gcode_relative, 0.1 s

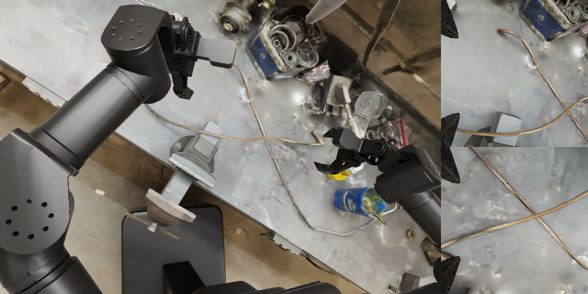R 398 -382 128, 16 14 -98, 91 -40 10, 94. L 591 60 227, 6 -45 -89, -96 21 -17, 95. Camera 311 219 905, 12 -31 -94, -4 -95 30

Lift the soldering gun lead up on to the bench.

T1 G91 G1 X-6.6 Y1.6 Z15.8 A2.7 B0.1 C-2.2 S93.7
T2 G91 G1 X0.3 Y1.3 Z0.9 A-0.1 B-0.1 C0.2 S94.2
